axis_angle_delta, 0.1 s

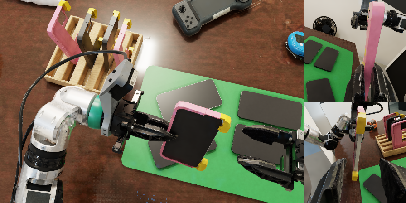R 238 -103 231, 8 100 -1, 92 -8 -37, 45. L 235 22 210, -8 -100 1, -92 8 39, 10. Camera 120 25 705, 31 7 -95, 22 -98 0

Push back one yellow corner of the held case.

right position: 1.4 2.5 2.3; rotation: 0.91 0.30 -0.28 2.1; gripper: 4.6
left position: 0.0 0.0 0.0; gripper: 0.0
